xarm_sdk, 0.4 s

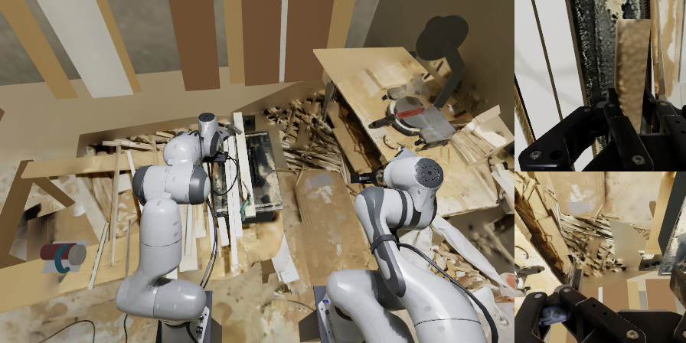R 347 -364 631, 49 0 -87, -2 100 -1, 88. L 682 212 262, 0 0 -100, 3 100 0, 26. Camera -144 38 1461, 54 -2 -84, -4 -100 0
right.set_servo_cartesian([347.5, -363.6, 630.6, -179.3, 29.2, -178.7])
right.set_gripper_position(850)
left.set_servo_cartesian([682.4, 211.5, 262.2, 179.8, -0.1, 178.2])
left.set_gripper_position(256)

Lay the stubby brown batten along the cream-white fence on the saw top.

left.set_servo_cartesian([680.9, 211.9, 310.9, 179.8, -0.3, 178.2])
left.set_gripper_position(0)
